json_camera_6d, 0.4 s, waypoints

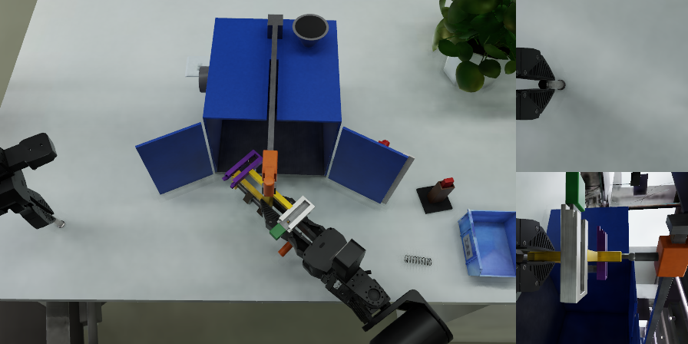R 21 62 837, -70 -60 39, 72 -62 31, 12. L -435 92 878, 5 45 89, 45 79 -42, 11. Camera 871, -1 -46 -89
{"right": {"position": [0.021, 0.062, 0.837], "rotation": [-0.051, -0.494, -0.868, 0.715, -0.625, 0.313], "gripper": 0.012}, "left": {"position": [-0.435, 0.092, 0.878], "rotation": [0.890, -0.426, 0.159, 0.452, 0.786, -0.421], "gripper": 0.011}}

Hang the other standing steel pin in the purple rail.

{"right": {"position": [0.021, 0.061, 0.837], "rotation": [-0.053, -0.494, -0.868, 0.716, -0.625, 0.312], "gripper": 0.000}, "left": {"position": [-0.450, 0.098, 0.876], "rotation": [0.844, -0.530, -0.082, 0.453, 0.787, -0.419], "gripper": 0.006}}
